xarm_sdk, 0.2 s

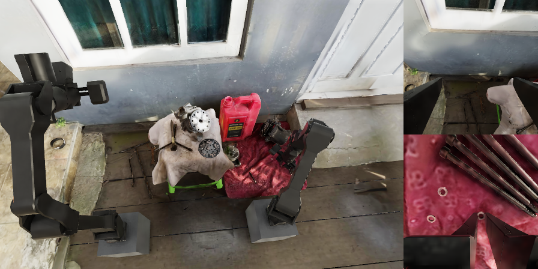R 280 -469 -294, -2 2 -100, -82 -58 1, 7. L 349 303 292, 77 0 -63, 1 -100 1, 86. Camera -126 -22 762, 52 -3 -85, -9 -100 -2
right.set_servo_cartesian([280.2, -468.8, -293.6, 179.6, 1.7, -54.9])
right.set_gripper_position(71)
left.set_servo_cartesian([348.9, 303.3, 292.5, 178.8, -50.6, 1.6])
left.set_gripper_position(850)

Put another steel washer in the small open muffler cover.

right.set_servo_cartesian([282.0, -457.1, -259.4, 179.4, 1.8, -56.6])
right.set_gripper_position(24)
left.set_servo_cartesian([348.9, 303.3, 292.5, 178.9, -50.7, 1.5])
